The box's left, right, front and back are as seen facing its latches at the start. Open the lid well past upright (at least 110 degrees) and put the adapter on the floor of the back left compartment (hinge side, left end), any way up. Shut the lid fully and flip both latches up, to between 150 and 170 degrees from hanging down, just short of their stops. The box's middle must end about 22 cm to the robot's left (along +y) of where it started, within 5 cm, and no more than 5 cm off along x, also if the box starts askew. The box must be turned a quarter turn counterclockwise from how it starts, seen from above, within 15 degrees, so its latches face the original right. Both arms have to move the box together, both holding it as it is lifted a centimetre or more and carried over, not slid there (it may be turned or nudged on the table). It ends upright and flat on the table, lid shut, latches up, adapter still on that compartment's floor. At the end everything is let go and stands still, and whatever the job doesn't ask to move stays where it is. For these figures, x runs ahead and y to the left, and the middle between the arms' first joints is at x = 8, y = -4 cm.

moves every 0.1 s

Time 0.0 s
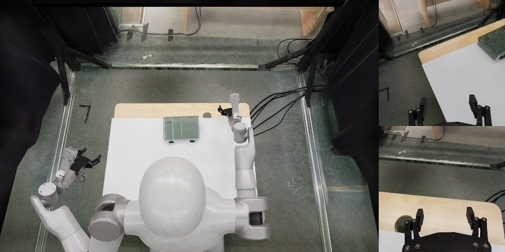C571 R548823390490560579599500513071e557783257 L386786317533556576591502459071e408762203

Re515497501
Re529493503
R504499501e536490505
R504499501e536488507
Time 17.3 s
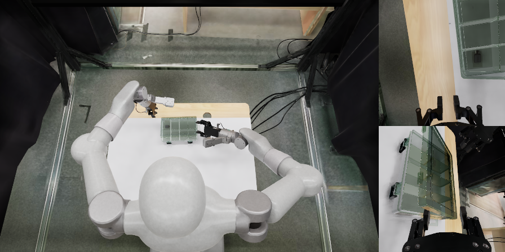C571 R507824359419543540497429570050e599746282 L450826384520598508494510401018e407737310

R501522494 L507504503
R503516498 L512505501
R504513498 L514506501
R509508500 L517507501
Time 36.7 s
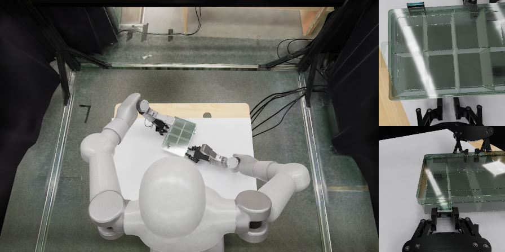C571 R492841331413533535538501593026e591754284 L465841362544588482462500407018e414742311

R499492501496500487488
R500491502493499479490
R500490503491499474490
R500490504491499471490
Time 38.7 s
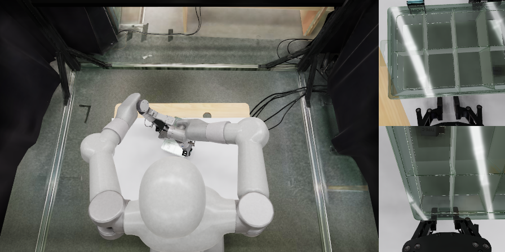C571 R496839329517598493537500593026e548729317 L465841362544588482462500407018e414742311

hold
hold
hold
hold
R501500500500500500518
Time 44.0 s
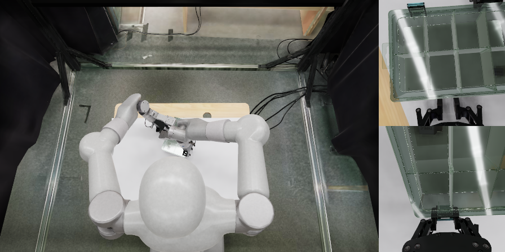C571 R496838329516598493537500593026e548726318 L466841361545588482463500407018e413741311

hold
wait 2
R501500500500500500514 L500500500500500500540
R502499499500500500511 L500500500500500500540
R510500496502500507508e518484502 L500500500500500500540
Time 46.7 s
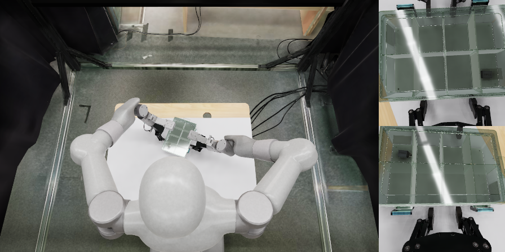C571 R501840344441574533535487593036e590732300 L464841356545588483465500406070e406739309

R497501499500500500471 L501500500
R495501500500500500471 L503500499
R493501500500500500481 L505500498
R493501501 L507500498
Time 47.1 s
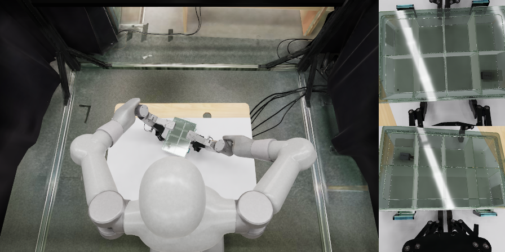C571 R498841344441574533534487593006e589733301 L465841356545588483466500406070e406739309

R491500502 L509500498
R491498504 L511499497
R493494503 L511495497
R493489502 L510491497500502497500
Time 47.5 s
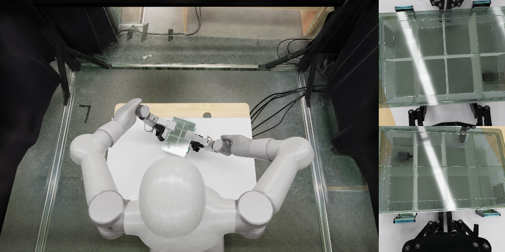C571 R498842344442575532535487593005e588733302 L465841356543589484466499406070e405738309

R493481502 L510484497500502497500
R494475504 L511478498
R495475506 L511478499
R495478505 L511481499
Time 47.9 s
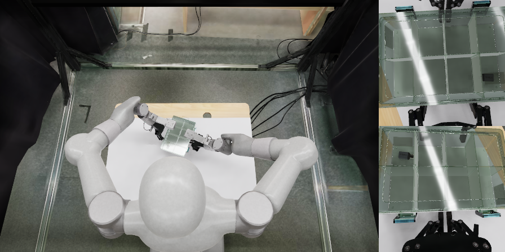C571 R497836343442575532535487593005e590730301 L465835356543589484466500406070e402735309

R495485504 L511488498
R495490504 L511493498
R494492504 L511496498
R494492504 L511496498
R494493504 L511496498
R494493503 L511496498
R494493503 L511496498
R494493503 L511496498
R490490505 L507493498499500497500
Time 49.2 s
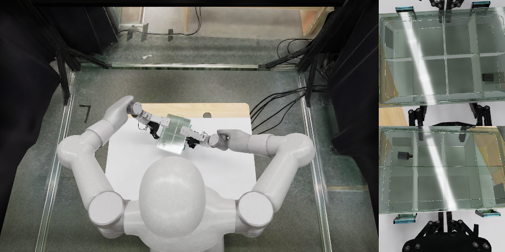C571 R490833347441575528529488595005e585729305 L457832357544589487472499404070e396733306

R454489519502491502500 L473494502500493498500
R448490520502490502500 L468495502500492497500
R445491520502490502500 L466496503500491497500
R442490520502489502500 L463497504500491497500e483504482
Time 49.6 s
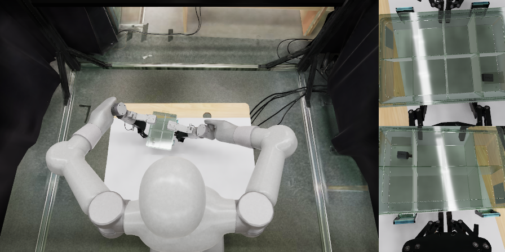C571 R474832354438576520516487598005e571731312 L439831359546589493485500401070e388731300

R441490518501489503500 L463497504500491498500e485506483
R444492516501490503500 L467499503500491498500
R447494514502491503500 L470501503500492498500
R453498510501492503500 L476504503500494497500
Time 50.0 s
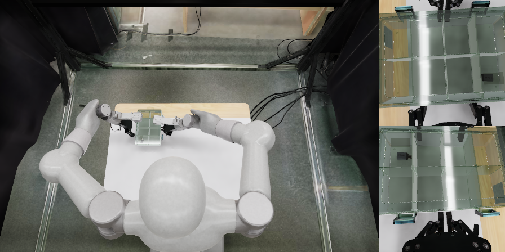C571 R459832361436576513505487599005e555733315 L424832361546589499498500400070e384733295

R458501508501492503500 L481506503500495497500
R469504504501495502500 L491509503500497497500
R477506501501497502500e478518492 L498510502500499498500
R486503498500498502500e489513494 L507505502
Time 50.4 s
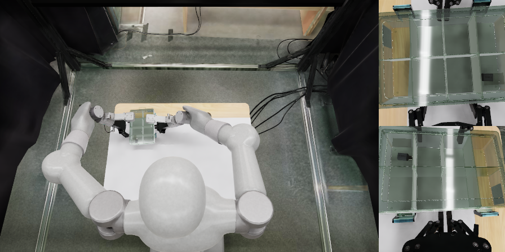C571 R449835364435575509497486599005e542739314 L414836362546589502504500400070e384735295

R489499497499500503500 L511500502
R491496497 L513497502501501497500
R491495497 L513497502501501497500
R491495496 L512497502500501497500
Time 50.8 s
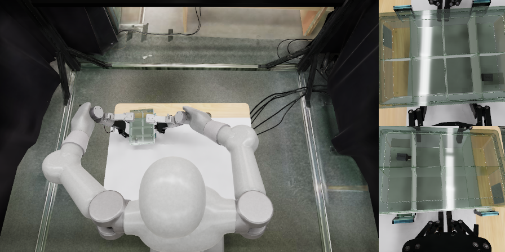C571 R449836364435575509498486599005e541741313 L414837362546589502505500400070e384736295

R491494496 L512497502500501497500
R491494496 L513497502501502498500
R492495496 L513497502501502498500
R492495497 L513497502501502497500
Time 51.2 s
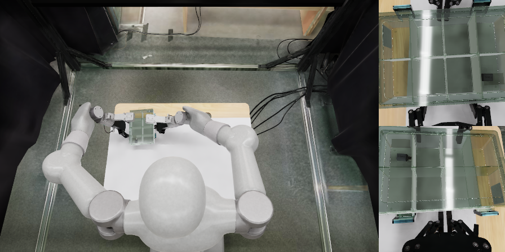C571 R448836364435575509498486599005e541741313 L413837362546589502505500400070e385736295

R492495497 L513496503501501497500
R492500497 L513501503
R492505497 L513506502
R492506496 L513508502500502497500
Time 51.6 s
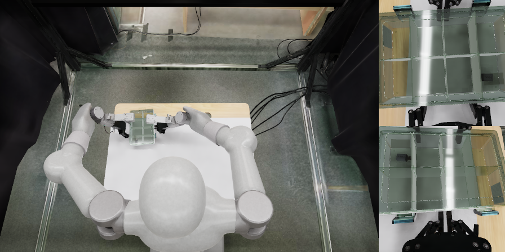C571 R448838364434575509498486599005e540742313 L413839362546589502505500400070e386737295

R492505496 L512507502500502497500
R493503496 L512504502
R494501496 L511503501
R497501497 L508501502
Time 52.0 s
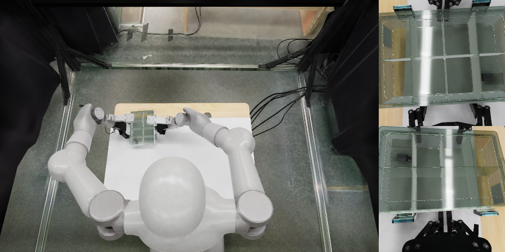C571 R448840364434575509498486599005e539744312 L414841362547588501504499400070e388739296

R500503498 L504500502
R506502498e509507497 L499499502
R512500499e515505499 L494498501501500500500
R511500501 L495499501
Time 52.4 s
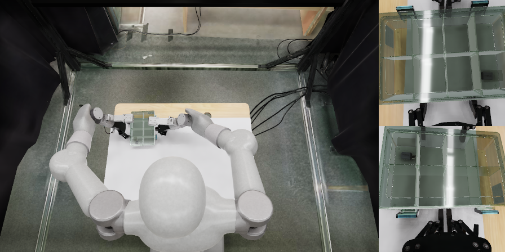C571 R450841363433574509497486599005e542745311 L412841362548588502504500400070e388740297

R507501502 L498499501
hold
hold
R502500502 L501499501
R502500502
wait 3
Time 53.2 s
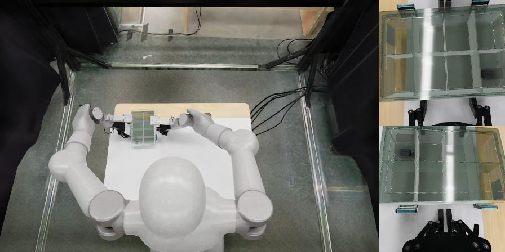C571 R451841363433574509497486599005e543745311 L412841362548588502504500400070e388739297

hold
R508497501500500500540 L494496500499500504500
R515493501500500500540 L488492499499500508500
R517485503500500500540 L484483500500500507500
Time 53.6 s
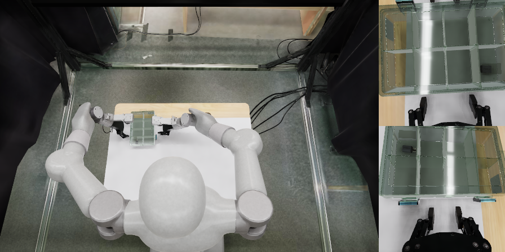C571 R454840363433574508497486599035e546744312 L410840362542591501504500400070e386737296

R515478503500500500531 L484478499500500506500
R508483503501500500519 L490485500500500504500
R503493503501500500508 L497494500
hold
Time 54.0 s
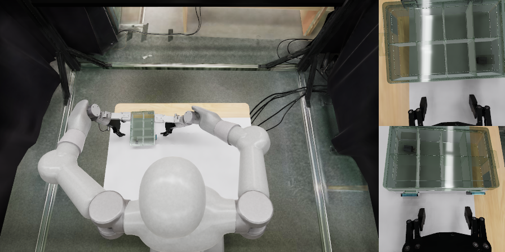C571 R458834364433574509497486599066e552740313 L406834362538593501503500400070e383732294

hold
hold
hold
hold
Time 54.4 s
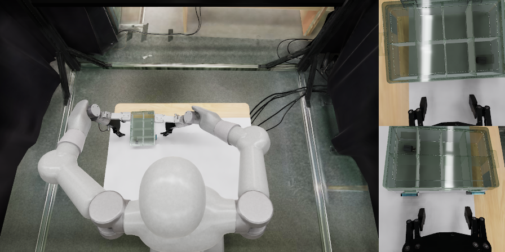C571 R458834364433574509497486599066e552740313 L406834362538593501503500400070e383732294

hold
hold
hold
hold
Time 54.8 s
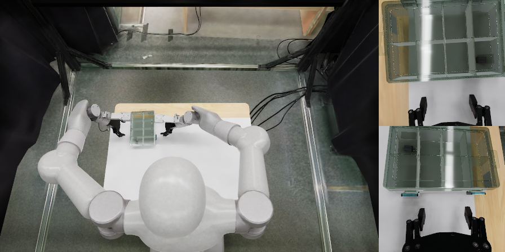C571 R458835364433574509497486599066e552740313 L406834362537593501503500400070e383732294

hold
hold
hold
hold
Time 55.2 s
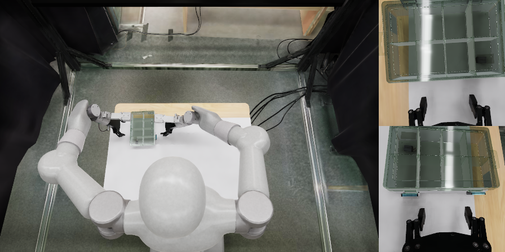C571 R458834364433574509497486599066e552740313 L406834362537593501503500400070e383732294

done
